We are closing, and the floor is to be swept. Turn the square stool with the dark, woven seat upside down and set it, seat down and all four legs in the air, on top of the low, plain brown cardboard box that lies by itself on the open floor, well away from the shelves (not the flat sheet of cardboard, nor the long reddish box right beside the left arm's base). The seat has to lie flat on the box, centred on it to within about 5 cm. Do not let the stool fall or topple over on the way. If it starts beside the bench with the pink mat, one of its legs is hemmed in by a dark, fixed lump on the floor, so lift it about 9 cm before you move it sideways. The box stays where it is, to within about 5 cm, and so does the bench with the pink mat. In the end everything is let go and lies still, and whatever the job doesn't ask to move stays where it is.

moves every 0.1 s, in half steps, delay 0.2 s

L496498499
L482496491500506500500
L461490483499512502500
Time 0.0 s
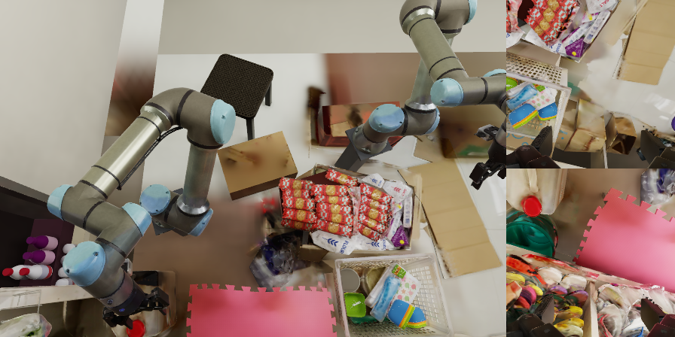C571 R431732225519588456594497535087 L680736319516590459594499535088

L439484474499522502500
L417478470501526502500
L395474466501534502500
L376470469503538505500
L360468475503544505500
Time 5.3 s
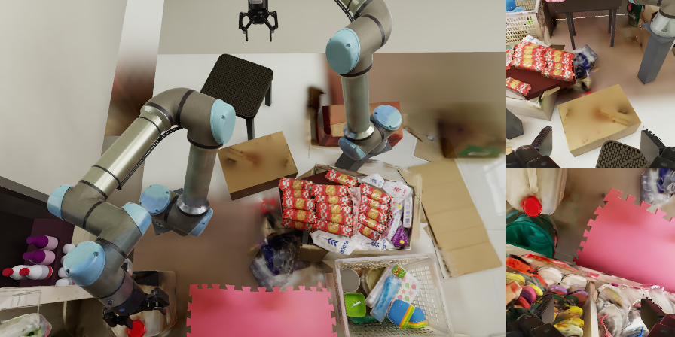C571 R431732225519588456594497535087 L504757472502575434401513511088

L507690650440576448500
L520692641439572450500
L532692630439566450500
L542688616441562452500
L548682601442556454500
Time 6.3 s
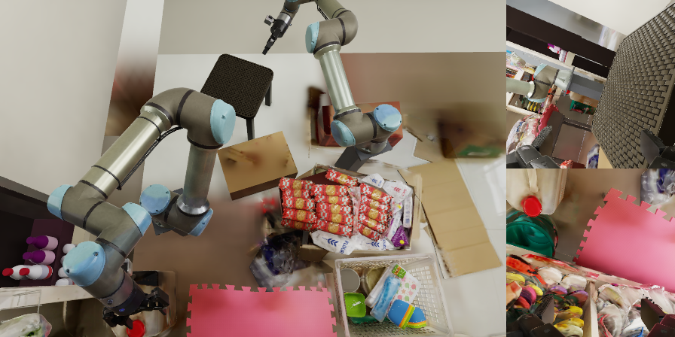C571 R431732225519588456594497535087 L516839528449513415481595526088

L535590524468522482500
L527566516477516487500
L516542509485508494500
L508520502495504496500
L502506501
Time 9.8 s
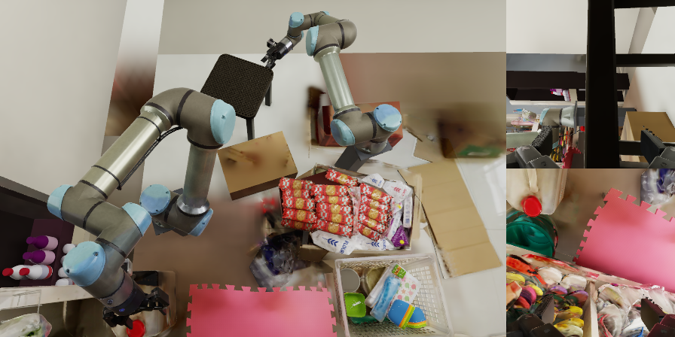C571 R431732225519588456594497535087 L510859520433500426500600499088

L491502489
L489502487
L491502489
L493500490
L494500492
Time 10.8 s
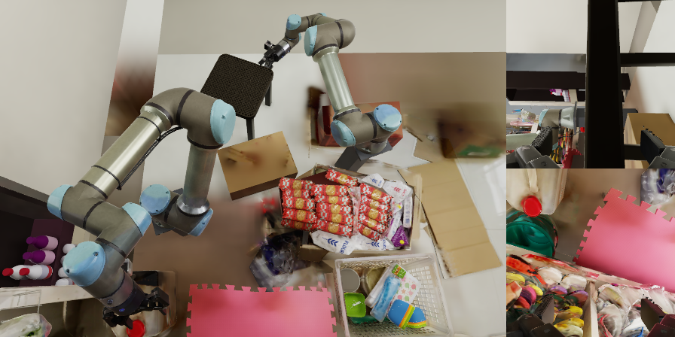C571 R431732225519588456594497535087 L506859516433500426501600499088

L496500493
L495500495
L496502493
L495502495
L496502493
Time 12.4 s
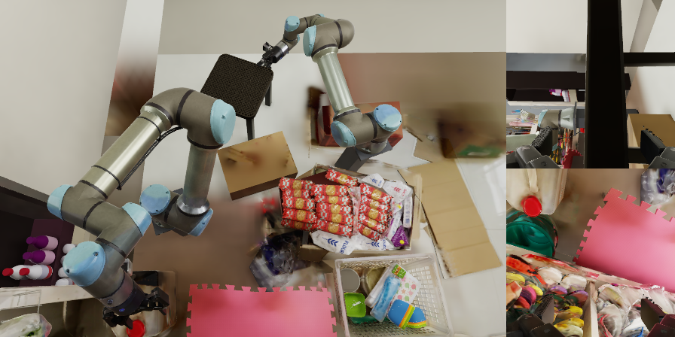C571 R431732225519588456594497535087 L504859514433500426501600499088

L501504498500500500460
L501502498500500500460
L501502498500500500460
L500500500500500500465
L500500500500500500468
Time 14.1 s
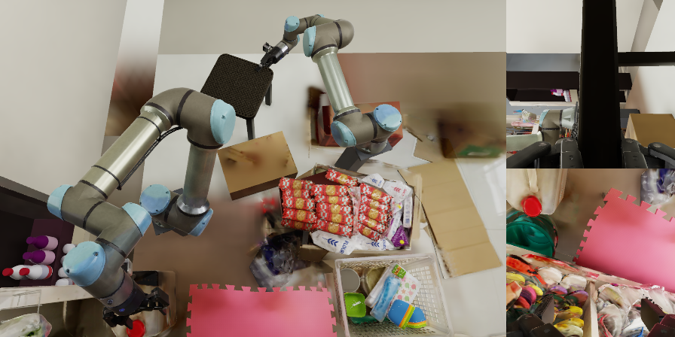C571 R431732225519588456594497535087 L504859513433498426500600497033

L500452500
L500438500
L500414500
L499402502
L499398502502500499490
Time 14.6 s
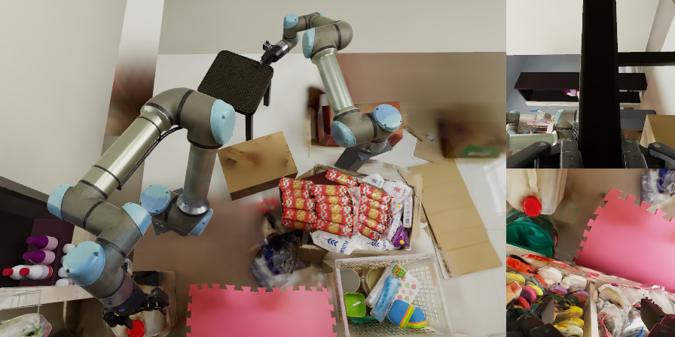C571 R431732225519588456594497535087 L504851513433491426496600492033

L499398502
L493400502512502489490
L487402501519504483490
L484412491527508472490
L483422485525508470490
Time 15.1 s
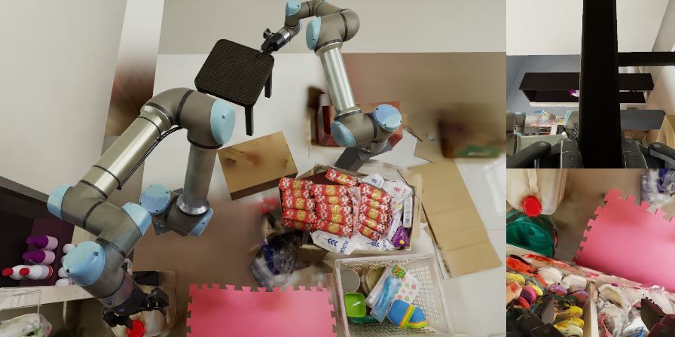C571 R431732225519588456594497535087 L504829513433497426500600496033

L484432477524510465490
L484438475522512465490
L488446470521514462490
L489452472521514464490
L489460472521514464490
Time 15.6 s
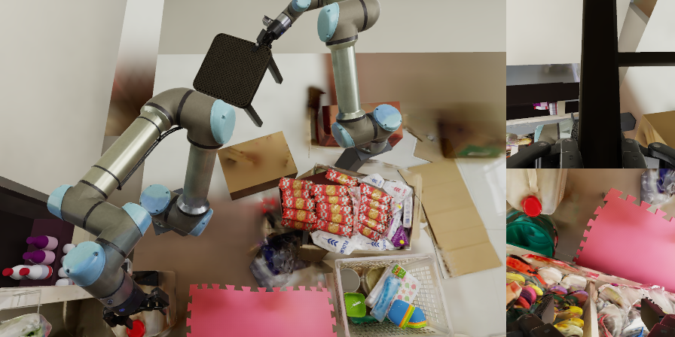C571 R431732225519588456594497535087 L500814509431528434526596514033

L489464472519516464490
L489468472517518463490
L489472474517518463490
L490476476516518465490
L490480476514520465490
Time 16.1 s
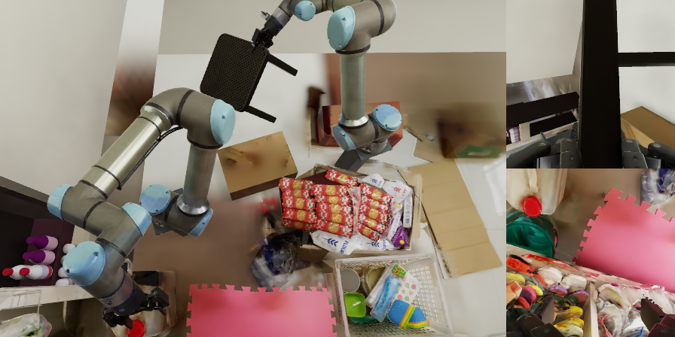C571 R431732225519588456594497535087 L498807502436557448555581521033

L490484478512520464490
L490486478512522464490
L490488478510522463490
L491488479510524465490
L490492478508524465490
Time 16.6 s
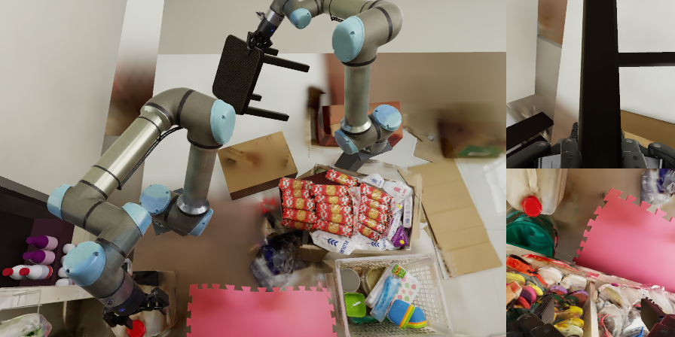C571 R431732225519588456594497535087 L496805497450579464579559518033

L491492481508524465490
L489494480505524466490
L491494481504526466490
L491496479501526467490
L491500479499526466490
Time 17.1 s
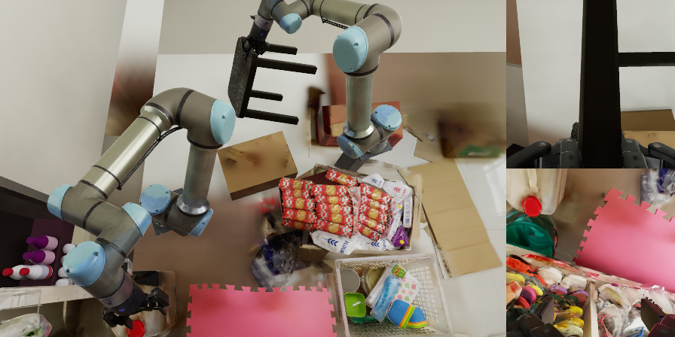C571 R431732225519588456594497535087 L494805491469592475595532503033

L492504477497526466490
L491502479497528466490
L494504477495528467490
L494506477494528469490
L494508476492528469490
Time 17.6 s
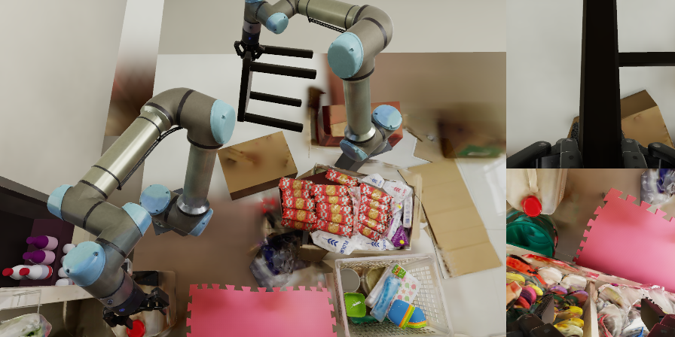C571 R431732225519588456594497535087 L493805486491597478598505482033

L493508475492530469490
L493508475490530470490
L493510475488530470490
L494512476485528471490
L494512476485528471490
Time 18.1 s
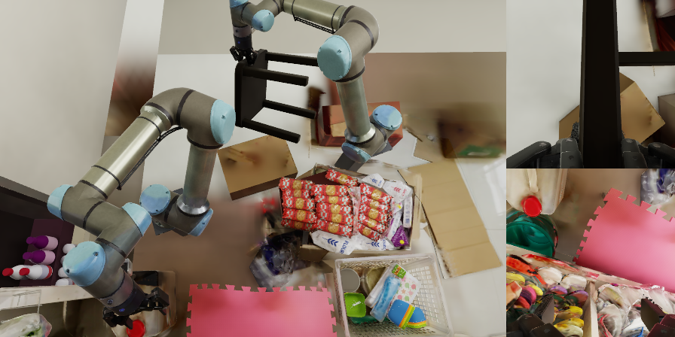C571 R431732225519588456594497535087 L492808479509595471589479460033

L495514474483528472490
L493514473482530474490
L497510482488520484490
L496510484489518487490
L496514484486520484490
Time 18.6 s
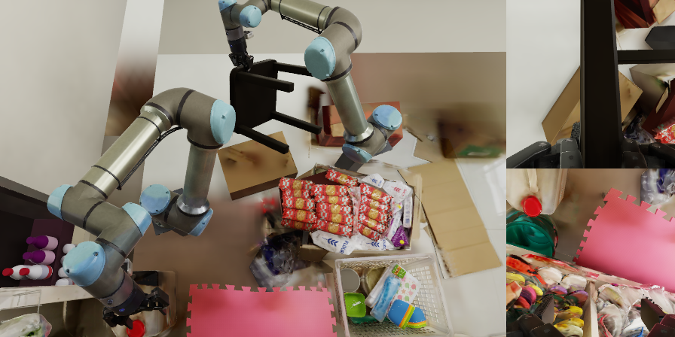C571 R431732225519588456594497535087 L491811473522587455571454447033

L496514484485520485490
L496514486487520486490
L496516484485520487490
L497518482485520485490
L496518484484518489490
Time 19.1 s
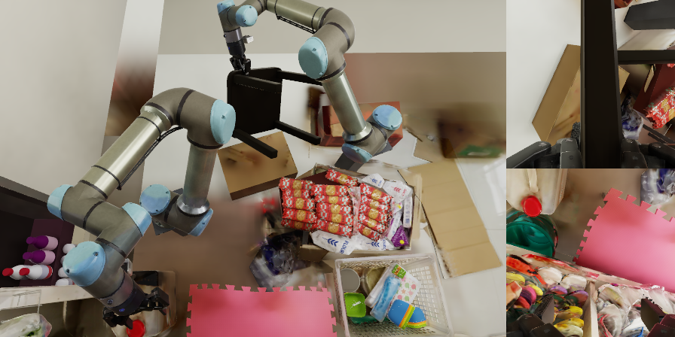C571 R431732225519588456594497535087 L490814470524579443558442443033

L496520484487518488490
L497524482483522487490
L499516489490514491490
L498516491489514495490
L497520489489514495490
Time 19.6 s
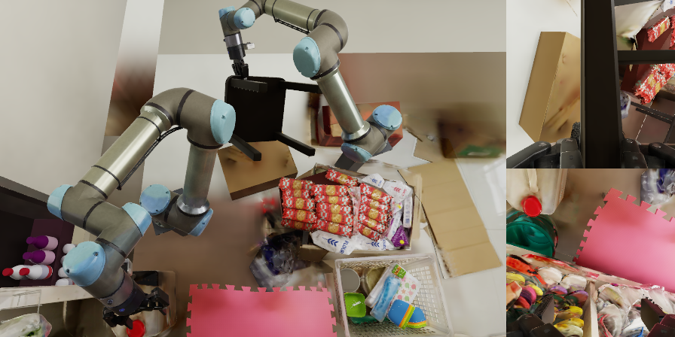C571 R431732225519588456594497535087 L489819465522569431542429443033

L497526482484518491490
L498520487488514492490
L499520487488514492490
L499522487487516494490
L501528484484516491490
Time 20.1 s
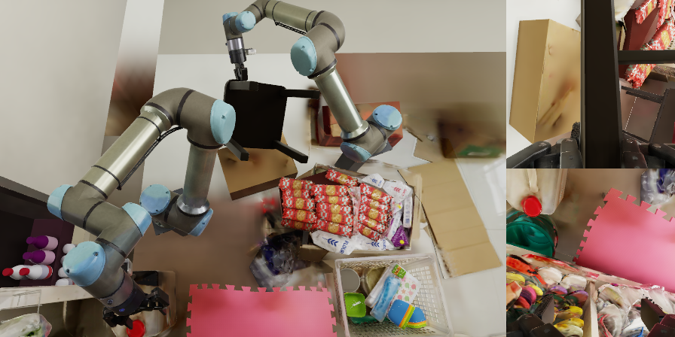C571 R431732225519588456594497535087 L489824462517561423532422446033

L498526485485516494490
L500524485485514494490
L500524485487516496490
L502526486485514494490
L502528486485516494490
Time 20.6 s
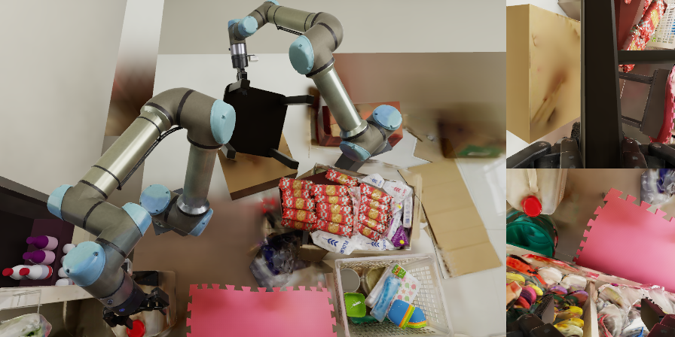C571 R431732225519588456594497535087 L488829459510551415522415452033

L501520490488510497490
L503518488490510497490
L504522487490510497490
L505526483487514496490
L504526485486514498490
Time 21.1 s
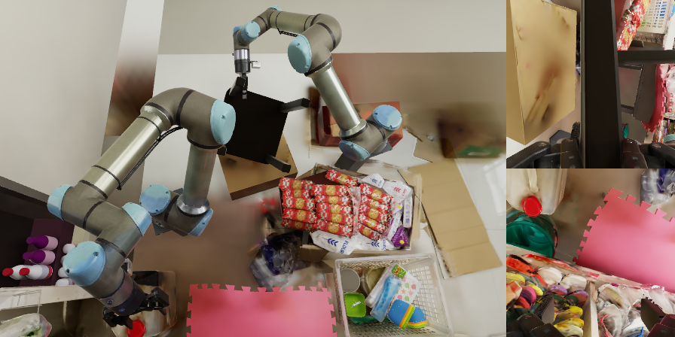C571 R431732225519588456594497535087 L489835456504543410515410458033

L504524487486512498490
L506526487488510497490
L508526486488510497490
L510526486488512499490
L508526486486512498490
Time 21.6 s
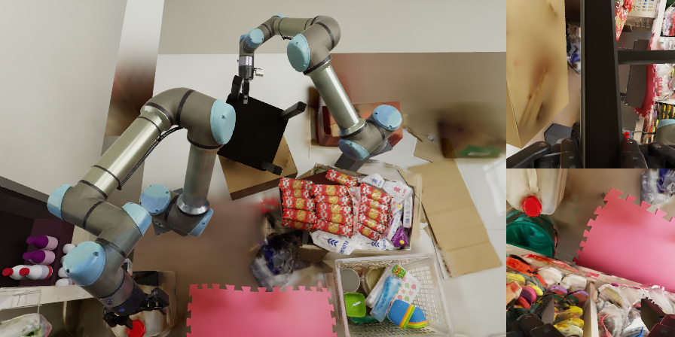C571 R431732225519588456594497535087 L490841452496533406510406467033

L508526486486512498490
L507520490490508497490
L509518490492510500490
L509520490492510500490
L512526487488512499490
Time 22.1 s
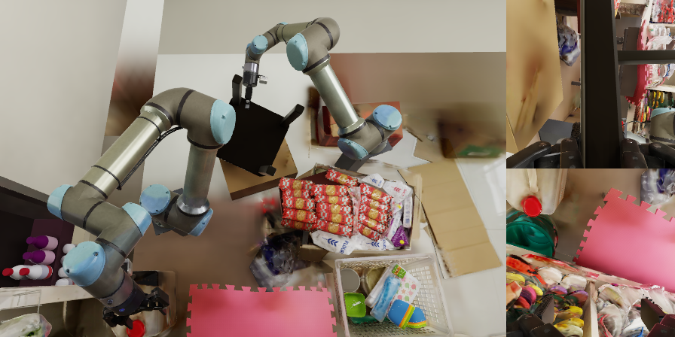C571 R431732225519588456594497535087 L492846449489525404506403475033

L512526489488510499490
L514526487488510499490
L512524489490510499490
L513524489490510499490
L515524490492510500490
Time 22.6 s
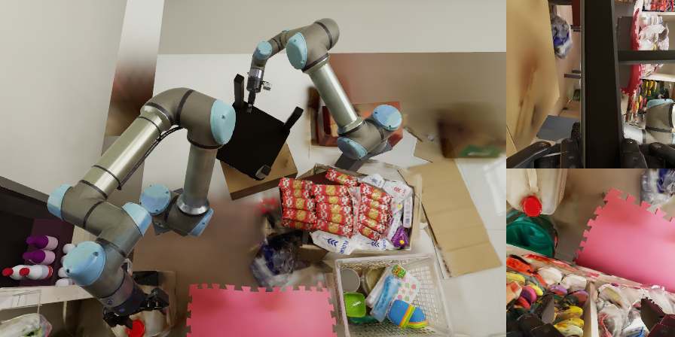C571 R431732225519588456594497535087 L494852446481516403504402483033

L517524490492510500490
L517524490492510498490
L515524492490508499490
L517524490490508499490
L517524490490508499490
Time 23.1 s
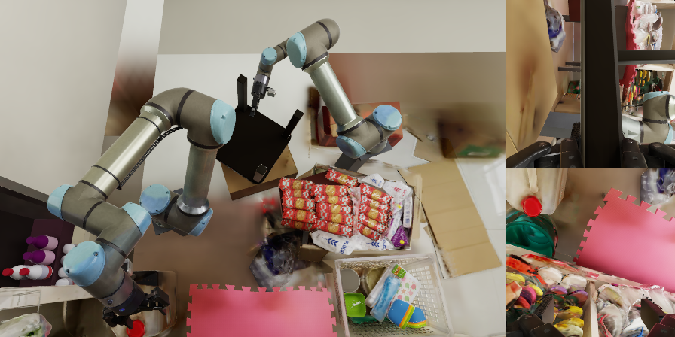C571 R431732225519588456594497535087 L498857443474510404502401489033

L512516493494506498490
L512518495496504499490
L514520496498504499490
L518526495496506499490
L518524495496506499490
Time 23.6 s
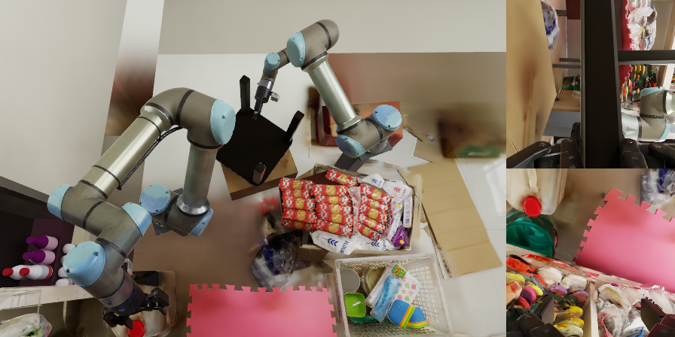C571 R431732225519588456594497535087 L501862442470505405501400494033

L516522494494504500490
L516520494
L514518496496504499490
L514516496
L512516495496504499490
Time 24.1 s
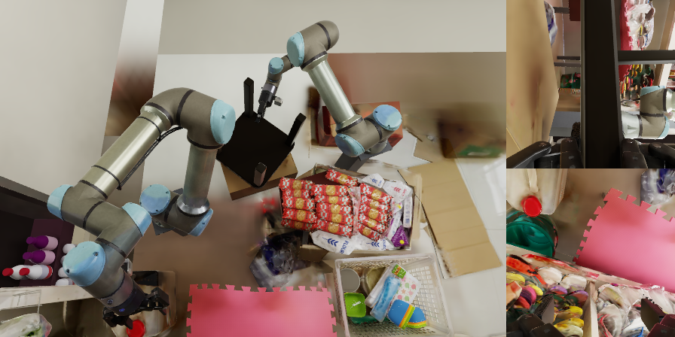C571 R431732225519588456594497535087 L505867440467502406501400498033

L509514496
L506514500
L504512501
L502512501
L502512501
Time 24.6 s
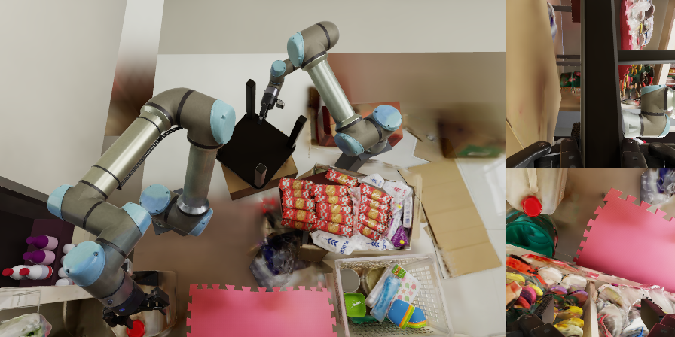C571 R431732225519588456594497535087 L507871439465501406500400499033

L501510502
L501510502
L501508502
L502508501
L502506501
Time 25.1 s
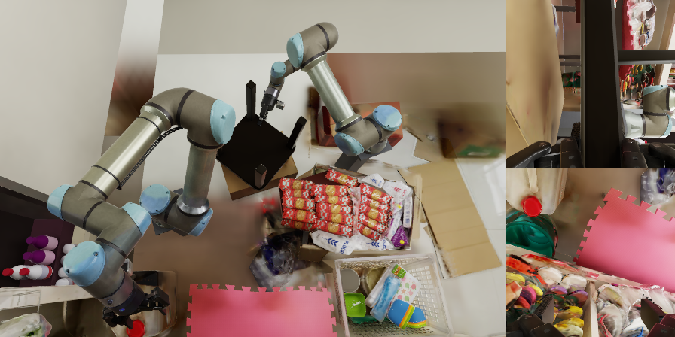C571 R431732225519588456594497535087 L507873439465501406500400499033

L502506501
L500506500
L499506502
L499506502
L501506502
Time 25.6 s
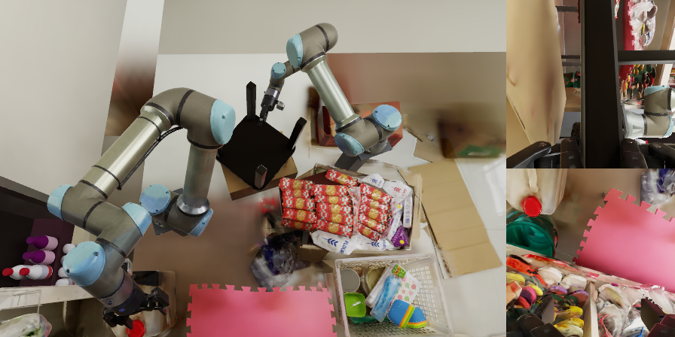C571 R431732225519588456594497535087 L507875439465501406500400499033

L502506501
L502506501
L502506501
L501504502
L501504502
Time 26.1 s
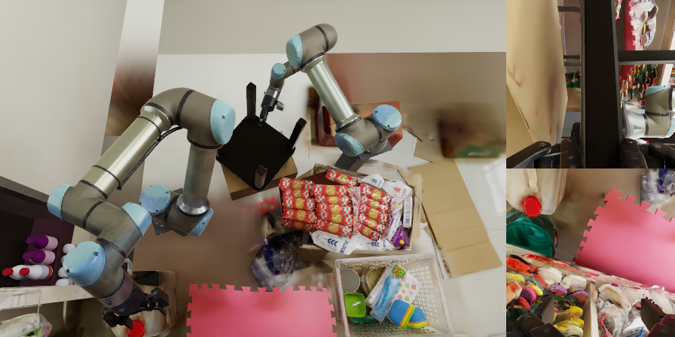C571 R431732225519588456594497535087 L507876439465501406500400499033

L499504502
hold
hold
hold
hold
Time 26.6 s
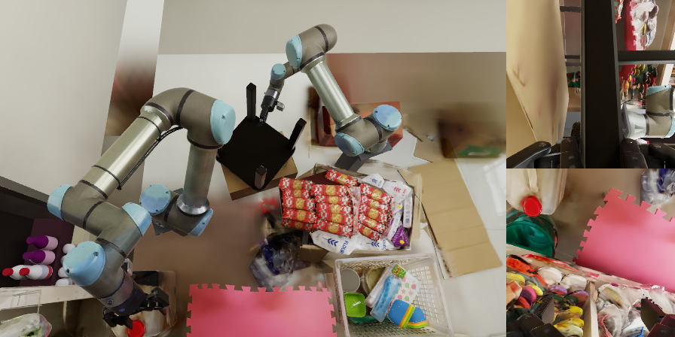C571 R431732225519588456594497535087 L507877439465501406500400499033

L500508500
L500516500
L502522501
L501520502
L501520502
L499522502
L500522500
L500522500
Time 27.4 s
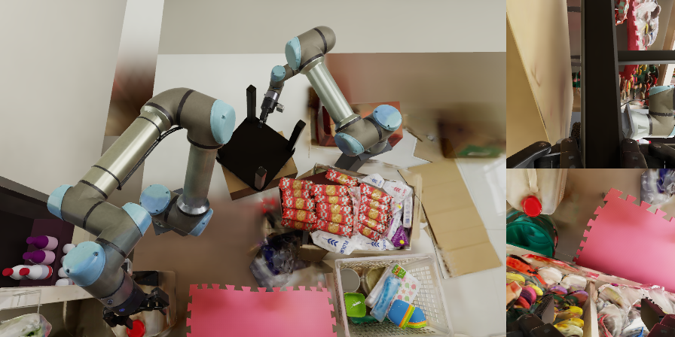C571 R431732225519588456594497535087 L507882439465501406500400499033

L502520501
L502522501
L502514501
L499512502
L499512502
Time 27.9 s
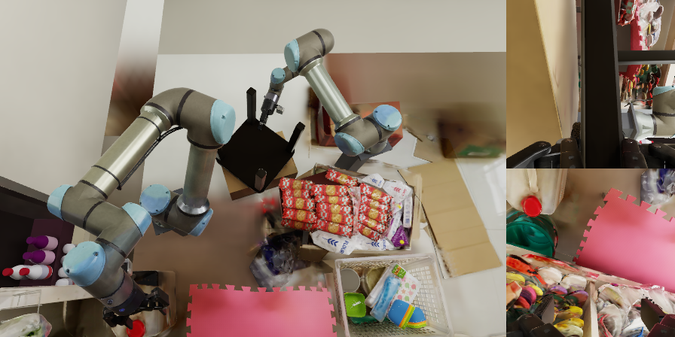C571 R431732225519588456594497535087 L507886439465501406500400499033

L500514500
L500512500
L500510500
L500510500
L502510501
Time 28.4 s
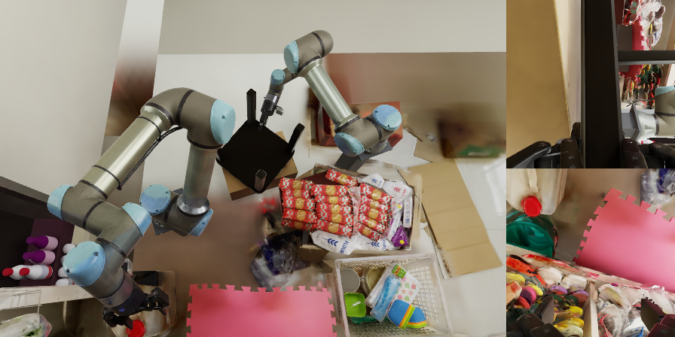C571 R431732225519588456594497535087 L507889439465501406500400499033

L500510500
L500510500
L500508500
L499508502
L499508502
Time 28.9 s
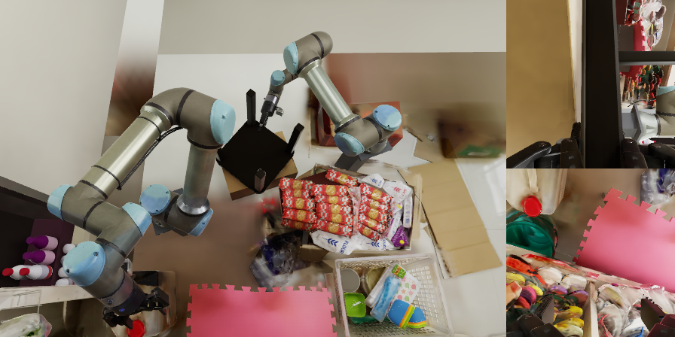C571 R431732225519588456594497535087 L507891439465500406500400500033

L499508502
L500508500
L500506500
L500506500
L500506500
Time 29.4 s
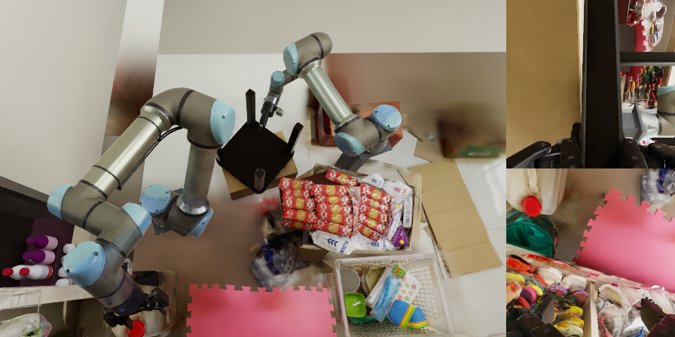C571 R431732225519588456594497535087 L507892439465500406500400500033

L500506500
L500506500
L500506500
L500500500
hold
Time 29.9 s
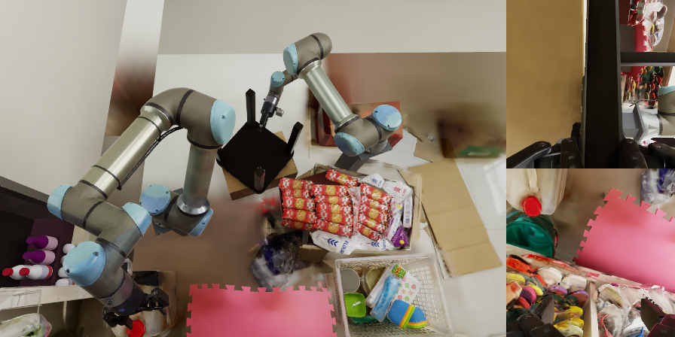C571 R431732225519588456594497535087 L507893439465500406500400500033

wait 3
L499500502500500500533
L499500502500500500533
L500500500500500500533
L500502500500500500526
L500502500500500500513
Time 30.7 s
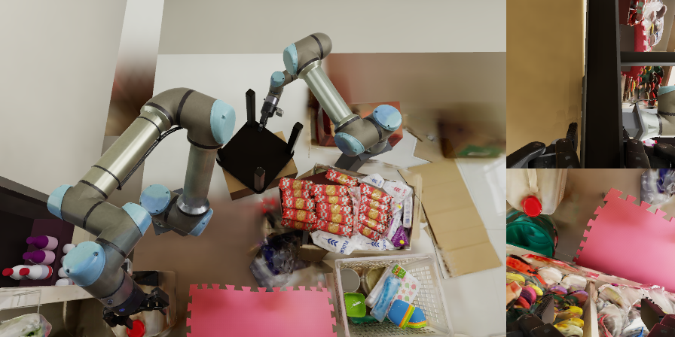C571 R431732225519588456594497535087 L507893439465500406500400500047

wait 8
L505500512
L508500523
L512498530
L512498530
L512500530
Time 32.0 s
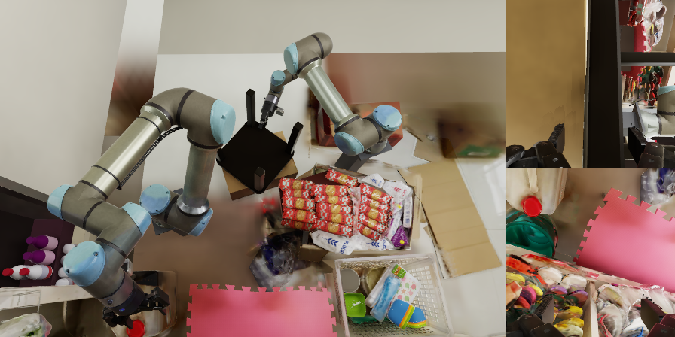C571 R431732225519588456594497535087 L508893442465500406500400500067

L510500524
L510500524
L509500526
L510500530
L511500526
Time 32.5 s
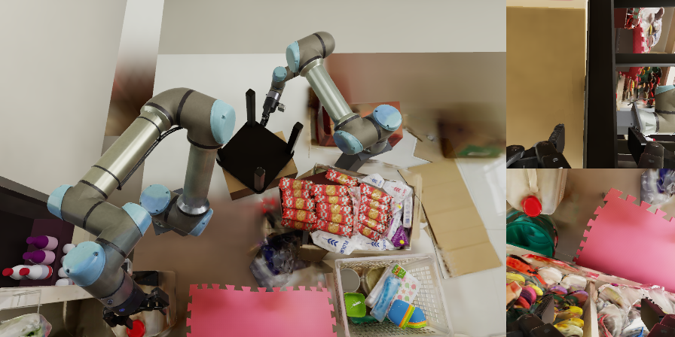C571 R431732225519588456594497535087 L511893448465500406500400500067

L509500526
L508500523
L506500516
L513474529
L517448544
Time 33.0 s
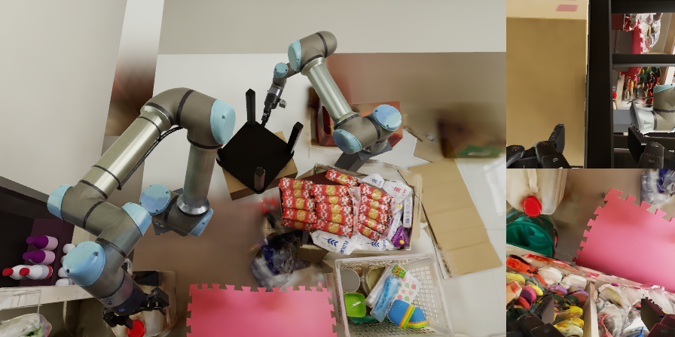C571 R431732225519588456594497535087 L513893454465500406500400500067

L514452539
L505476518
hold
hold
hold
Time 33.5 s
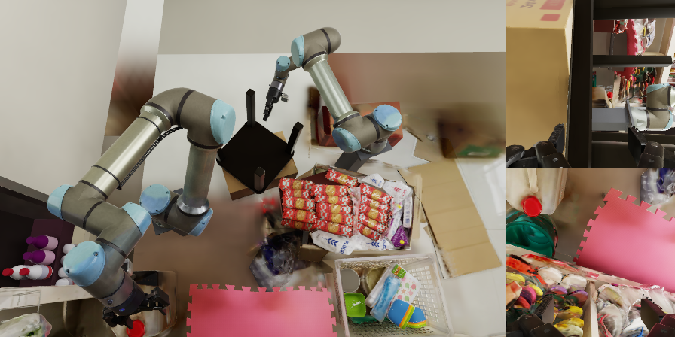C571 R431732225519588456594497535087 L515887459465500406500400500067

hold
hold
hold
hold
hold
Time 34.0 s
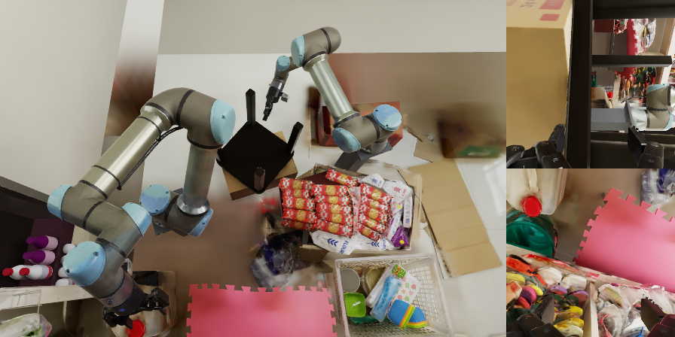C571 R431732225519588456594497535087 L515887459465500406500400500067

hold
hold
hold
hold
hold
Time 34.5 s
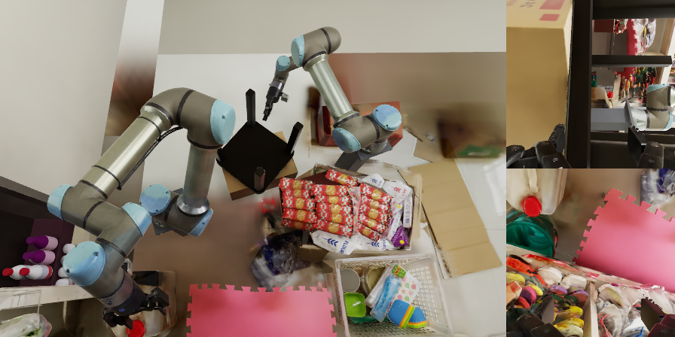C571 R431732225519588456594497535087 L515887459465500406500400500067

done
